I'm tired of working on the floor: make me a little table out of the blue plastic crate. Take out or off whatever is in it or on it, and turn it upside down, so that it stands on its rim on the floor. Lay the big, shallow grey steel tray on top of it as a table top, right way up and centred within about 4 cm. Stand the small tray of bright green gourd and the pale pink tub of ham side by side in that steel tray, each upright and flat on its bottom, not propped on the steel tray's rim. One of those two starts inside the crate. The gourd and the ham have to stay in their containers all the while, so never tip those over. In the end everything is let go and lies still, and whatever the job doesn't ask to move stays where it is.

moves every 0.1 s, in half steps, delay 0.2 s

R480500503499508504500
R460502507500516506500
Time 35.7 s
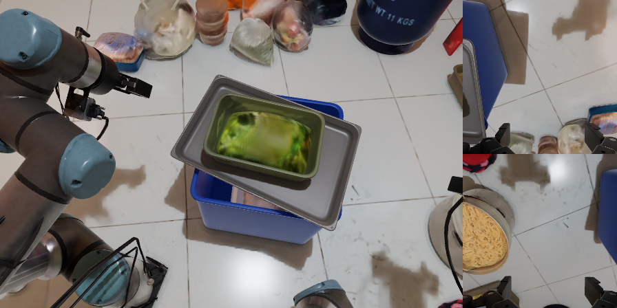C563 R618648304518588544406502535088 L446649367516588544405501532087

R425502515499528513492
R399502518498540515492
R377504522499548519487
R363504524498554521487
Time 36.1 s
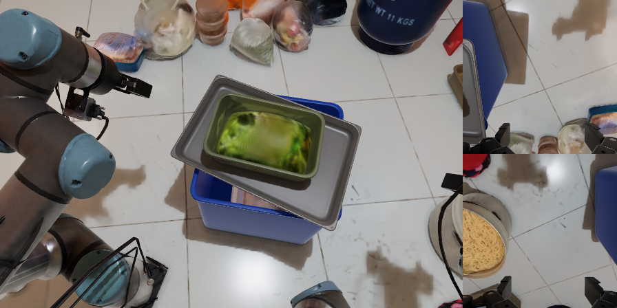C563 R613648305518589542409499542088 L446649367516588544405501532087

R356504526498556523487
R354504526498558523490
R352502527498558523488
R350502527498560523490
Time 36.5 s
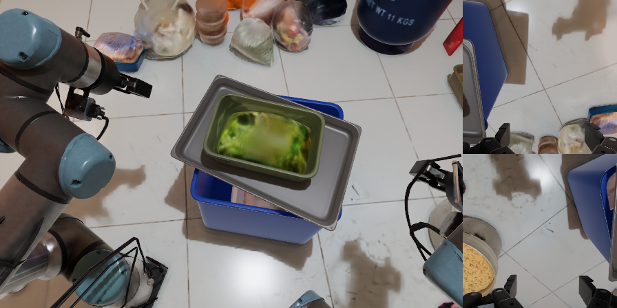C563 R596649308519591537421491561075 L446649367516588544405501532087

R345504527498560523488
R342504528499562525490
R338504529499564525487
R333504528499566525489
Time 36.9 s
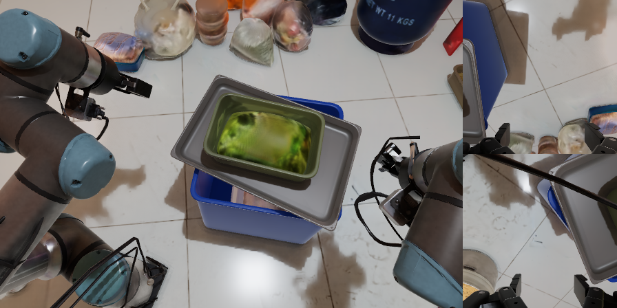C563 R578649311518593532440485579064 L446649367516588544405501532087

R328504530499568527486
R322504531497568528488
R314504531497572528485
R308506533498574530487
